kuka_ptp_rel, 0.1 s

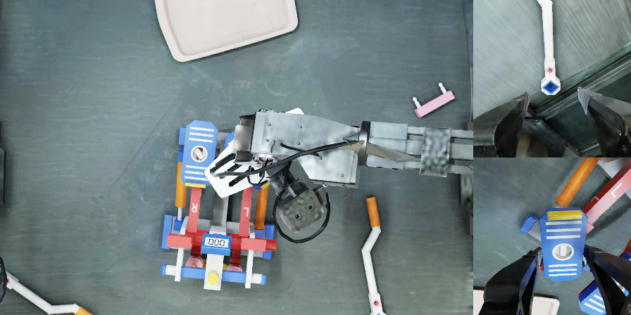R joints -7 18 0 6 70 -132, 30 -28 98, -9 2 -100, -56 83 7, 45. L joints -59 -21 52 0 58 -25, -167 370 75, 0 0 -100, -82 57 0, 54. Camera 3 6 871, 3 -2 -100, 0 -100 2

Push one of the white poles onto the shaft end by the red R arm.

R: PTP_REL {A1 -0.58, A2 0.35, A3 0.13, A4 1.23, A5 -0.05, A6 -1.06}
R: GRIP(33.5)
L: GRIP(53.6)
